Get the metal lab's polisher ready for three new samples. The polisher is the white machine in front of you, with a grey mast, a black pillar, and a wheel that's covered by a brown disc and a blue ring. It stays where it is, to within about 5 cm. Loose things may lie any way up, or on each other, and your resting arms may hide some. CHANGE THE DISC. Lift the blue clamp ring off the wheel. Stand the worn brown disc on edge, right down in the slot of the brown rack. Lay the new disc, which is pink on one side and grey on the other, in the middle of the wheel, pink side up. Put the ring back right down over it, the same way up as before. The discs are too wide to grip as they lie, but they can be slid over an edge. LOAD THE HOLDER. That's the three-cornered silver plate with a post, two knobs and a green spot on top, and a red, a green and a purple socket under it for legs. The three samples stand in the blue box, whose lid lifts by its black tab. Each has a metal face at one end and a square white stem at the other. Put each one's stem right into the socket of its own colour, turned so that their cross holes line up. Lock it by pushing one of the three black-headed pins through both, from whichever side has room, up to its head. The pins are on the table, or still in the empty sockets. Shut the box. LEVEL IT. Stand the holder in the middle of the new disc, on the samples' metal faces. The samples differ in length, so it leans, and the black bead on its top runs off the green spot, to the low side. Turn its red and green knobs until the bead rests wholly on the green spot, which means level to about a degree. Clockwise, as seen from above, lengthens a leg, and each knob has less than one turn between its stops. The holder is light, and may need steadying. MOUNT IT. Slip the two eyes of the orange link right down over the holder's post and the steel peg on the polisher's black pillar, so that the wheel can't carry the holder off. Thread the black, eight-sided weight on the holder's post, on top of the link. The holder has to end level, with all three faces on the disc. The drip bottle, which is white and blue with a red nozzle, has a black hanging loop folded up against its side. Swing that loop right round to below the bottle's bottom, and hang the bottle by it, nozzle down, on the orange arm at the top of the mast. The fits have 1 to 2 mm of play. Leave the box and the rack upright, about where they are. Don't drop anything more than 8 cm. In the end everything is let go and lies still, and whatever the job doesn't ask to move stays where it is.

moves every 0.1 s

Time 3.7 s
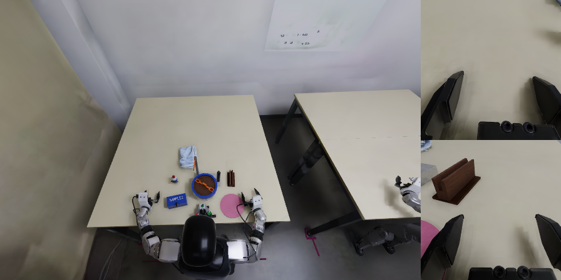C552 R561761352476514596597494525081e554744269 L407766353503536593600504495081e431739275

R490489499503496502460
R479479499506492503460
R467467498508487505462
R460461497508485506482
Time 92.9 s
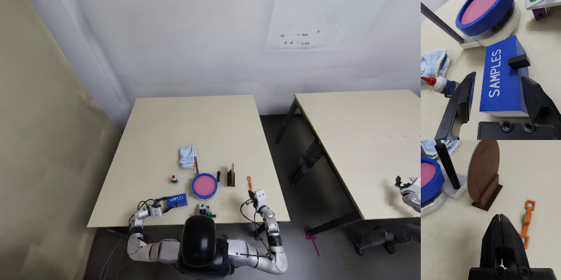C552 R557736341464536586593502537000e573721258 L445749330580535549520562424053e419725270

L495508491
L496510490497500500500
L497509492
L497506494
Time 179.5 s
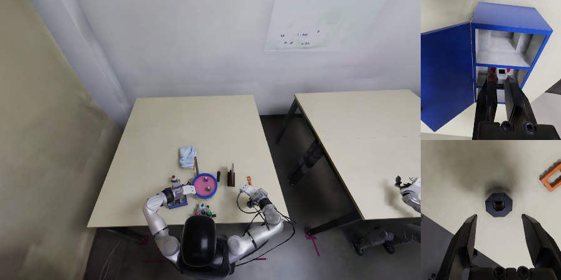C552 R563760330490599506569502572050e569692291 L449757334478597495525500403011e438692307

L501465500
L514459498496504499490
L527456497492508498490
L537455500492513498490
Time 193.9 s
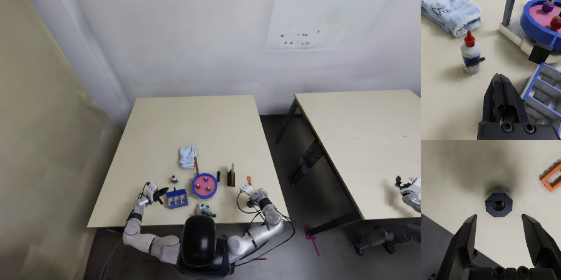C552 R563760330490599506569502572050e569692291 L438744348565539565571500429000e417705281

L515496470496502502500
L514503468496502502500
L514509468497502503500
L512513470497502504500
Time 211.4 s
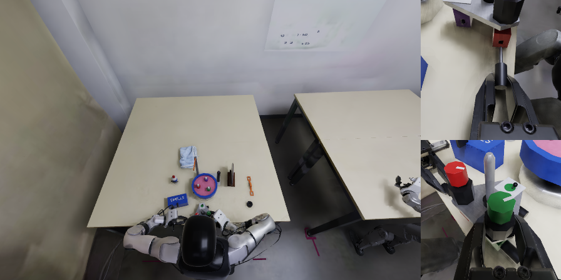C552 R498757315424535554559502581029e567714295 L468766309587547512515497401014e417712279

L491484499503502500490
L486469505512506500490
L486458512522511501490
L482456526525506502490
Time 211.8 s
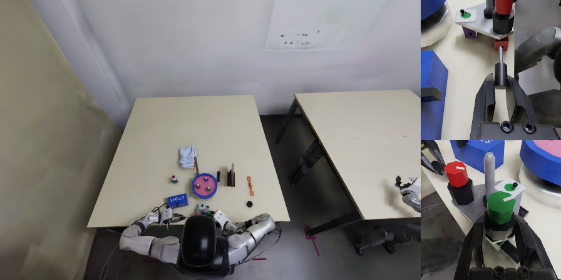C552 R498757315424535554559502581029e567714295 L462755311587547513509512401014e416705277

L479461534523499503490
L475469545517488501490
L472473554514481500490
L468482559508473498490
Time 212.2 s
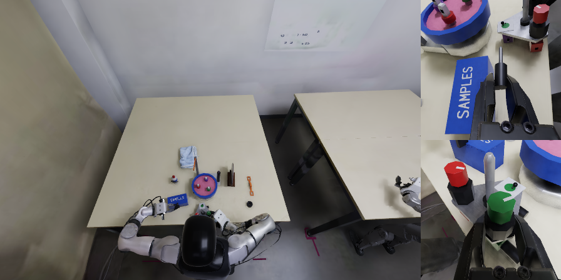C552 R498757315424535554559502581029e567714295 L454746324583545532520530407014e416702277

L466488561503468496490
L462496559499464493490
L459500557497463492490
L456507551494462491490
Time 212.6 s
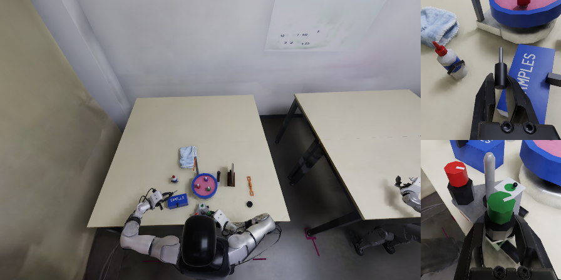C552 R498757315424535554559502581029e567714295 L441747342567542561557525421014e417705279

L455511547493462491490
L454517540491463491490
L454520536490463491490
L454524530489464491490
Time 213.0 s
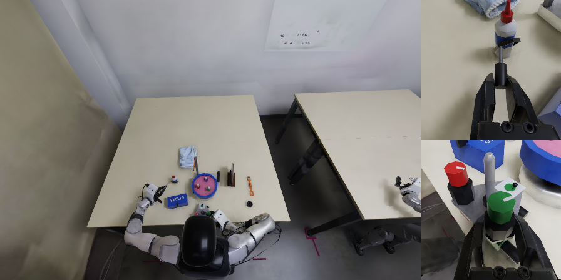C552 R498757315424535554559502581029e567714295 L429753354544545578584511446014e418709283

L456526525488466491490e508520512
L468526517492476494490e509522510
L479523511496486497490
L488511506500494500490
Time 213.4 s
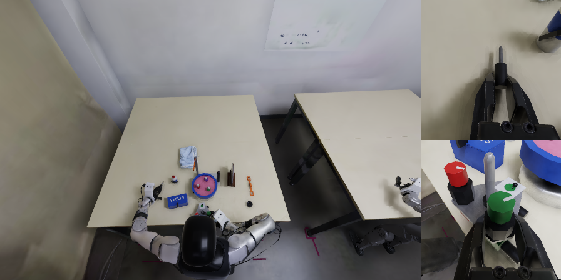C552 R498757315424535554559502581029e567714295 L419765359524552582596498474014e421717286

L492502504501497501490
L495496503
L497495504
L498496503
L498496503
L498496503
L498496503
L498496503
L498496503
L498496503
L498496503
L498496503
L498496503
L498496503
L498496503
L498496504
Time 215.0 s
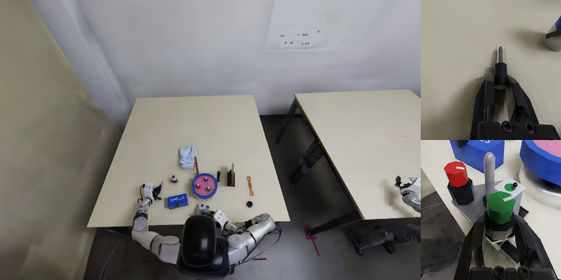C552 R498757315424535554559502581029e567714295 L417766359522552583597498475014e421718287

L498497503
L499497502
L501497502
L501498502
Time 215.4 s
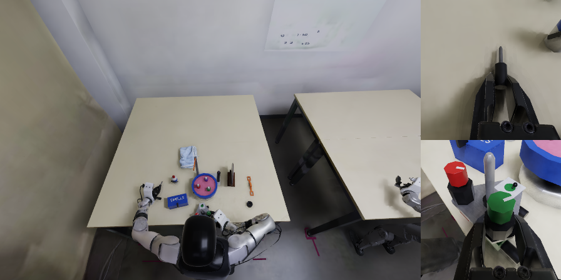C552 R498757315424535554559502581029e567714295 L417766360522552583597498476014e421718287

L501498502
L500497502
L500498502
L500498502
L500500502
L501503502
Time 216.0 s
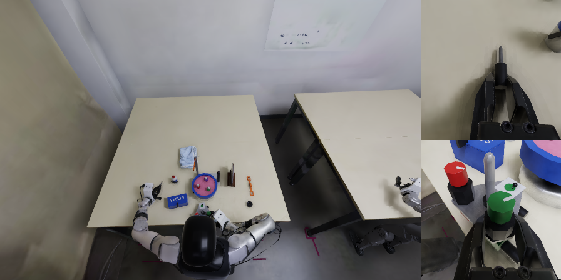C552 R498757315424535554559502581029e567714295 L417766360521552583597499476014e422718287

L501503502
L500505501
L499507501
L500507501
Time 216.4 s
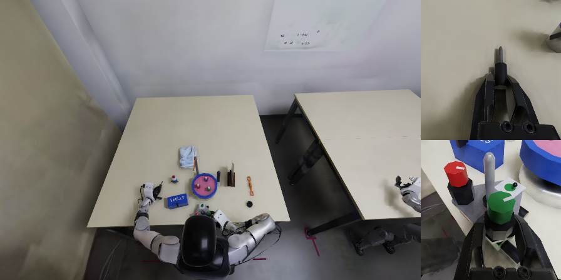C552 R498757315424535554559502581029e567714295 L417767361522550584597499476014e423720288

L499509499
L500500500500500500490
hold
hold
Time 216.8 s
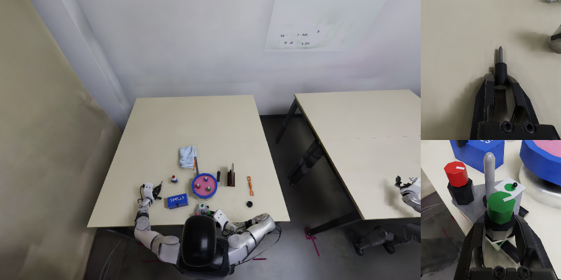C552 R498757315424535554559502581029e567714295 L417767361522549584597499476014e423721288

hold
hold
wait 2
R500500500500500500515 L499501500500500500531
R500500500500500500515 L499501500500500500531
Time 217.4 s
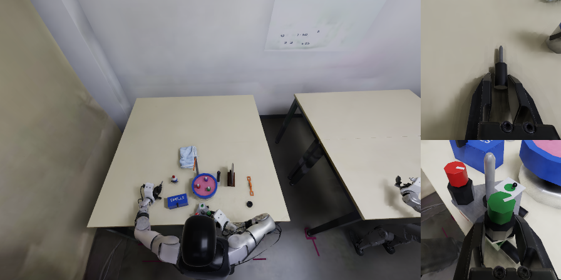C552 R498757315424535554559502581030e567714295 L417767361522549584597499476019e423721288

R500500500500500500513 L499500500500500500524
L501501500500500500505
hold
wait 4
R501499499 L500498497
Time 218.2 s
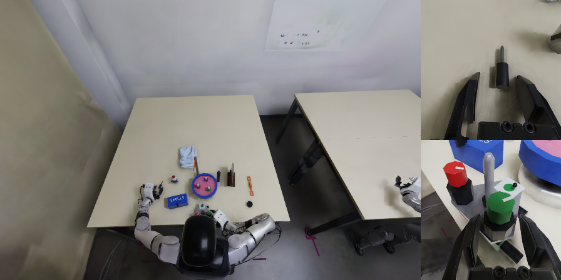C552 R498757316424535555559501581043e567713295 L417767361522549584597499476043e423720288

R503498498 L499495495
R510493492 L502483487502504501500
R515488485 L505472482504507501500
R514487483 L522462481510517503500
